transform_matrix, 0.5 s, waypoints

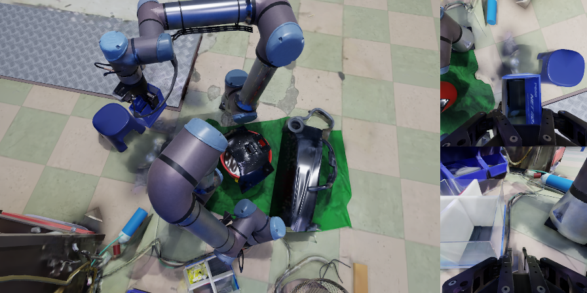R 195 -396 27, -53 -43 -73, -63 77 0, 21. L -274 -5 335, 1 0 -100, -99 16 -1, 59. Camera 171 -354 1132, -13 33 -94, 93 35 0
right matrix: -0.564 -0.632 -0.531 0.195 -0.463 0.775 -0.430 -0.396 0.684 0.003 -0.730 0.027; gripper: 0.021
left matrix: -0.158 -0.987 0.006 -0.274 -0.987 0.158 -0.002 -0.005 0.001 -0.006 -1.000 0.335; gripper: 0.059

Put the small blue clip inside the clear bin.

left matrix: -0.304 -0.952 0.006 -0.473 -0.953 0.304 -0.001 -0.051 -0.001 -0.006 -1.000 0.290
